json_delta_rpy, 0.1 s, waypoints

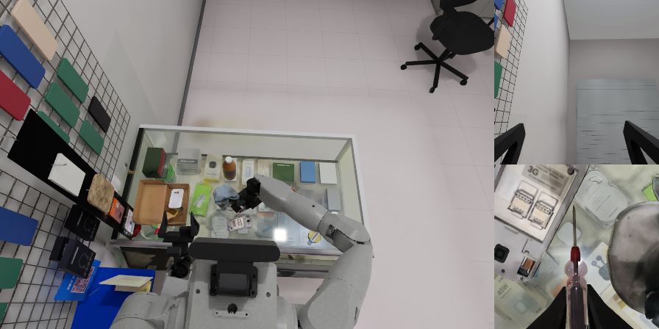R 482 -17 14, -21 19 -96, 71 71 -2, 18. L 319 216 383, 73 4 69, 5 -100 0, 89. Camera 57 -16 1336, 44 0 -90, 5 -100 2

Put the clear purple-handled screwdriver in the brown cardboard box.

{"right": {"position": {"x": 1.5, "y": 1.7, "z": -0.2}, "rotation": {"roll": 0.6, "pitch": -0.2, "yaw": -0.1}, "grip": 0.11}, "left": {"position": {"x": 0.0, "y": 1.1, "z": -0.3}, "rotation": {"roll": 0.2, "pitch": 0.6, "yaw": 0.1}}}
